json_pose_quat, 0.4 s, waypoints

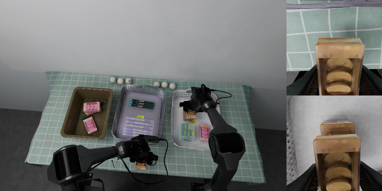R 399 -241 86, 8 -1 -100, 1 -100 2, 50. L 125 6 76, -2 1 -100, -4 -100 -1, 50. Camera -30 0 980, 49 2 -87, 8 -100 2
{"right": {"position": [0.399, -0.241, 0.086], "rotation": [0.008, 0.999, 0.005, 0.038], "gripper": 0.050}, "left": {"position": [0.125, 0.006, 0.076], "rotation": [0.003, -1.000, 0.019, 0.010], "gripper": 0.050}}

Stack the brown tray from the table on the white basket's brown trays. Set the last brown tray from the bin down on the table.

{"right": {"position": [0.413, -0.245, 0.072], "rotation": [0.001, 0.999, 0.005, 0.046], "gripper": 0.038}, "left": {"position": [0.126, -0.001, 0.026], "rotation": [0.002, -1.000, 0.014, 0.004], "gripper": 0.038}}
